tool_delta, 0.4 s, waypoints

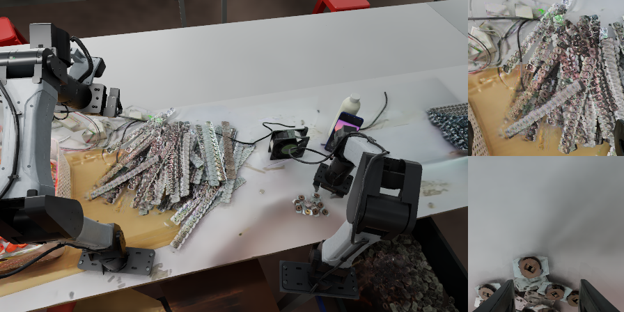R 310 798 426, -3 100 0, 88 3 -47, 46. L -319 519 501, 4 87 49, 100 0 -9, 98. Camera 842, 2 82 57, 100 -3 0

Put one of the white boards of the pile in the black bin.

R505486493498501501500 L500500500
